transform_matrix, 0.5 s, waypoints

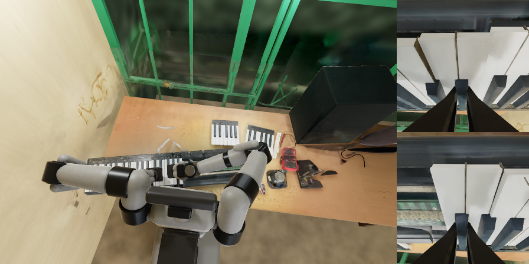R 248 77 90, 32 6 -94, -20 98 -1, 11. L 220 199 91, 42 8 -91, -20 98 -1, 11. Camera -112 -42 1230, 47 3 -88, 11 -99 2
right matrix: -0.926 -0.196 0.323 0.248 -0.188 0.980 0.056 0.077 -0.327 -0.009 -0.945 0.090; gripper: 0.011
left matrix: -0.888 -0.195 0.417 0.220 -0.179 0.981 0.078 0.199 -0.425 -0.005 -0.905 0.091; gripper: 0.011

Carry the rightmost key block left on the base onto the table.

right matrix: -0.921 -0.190 0.342 0.255 -0.181 0.982 0.058 0.079 -0.346 -0.009 -0.938 0.117; gripper: 0.000
left matrix: -0.876 -0.203 0.438 0.228 -0.182 0.979 0.091 0.200 -0.447 0.000 -0.894 0.115; gripper: 0.000
